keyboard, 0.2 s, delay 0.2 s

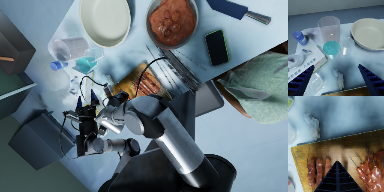R -377 701 -383, -30 95 10, 84 21 49, 1. L -522 548 -355, -44 56 70, 85 2 52, 103. Camera 787, -28 84 -47, 95 32 0

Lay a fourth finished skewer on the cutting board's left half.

R> a3 f8 s2 x1
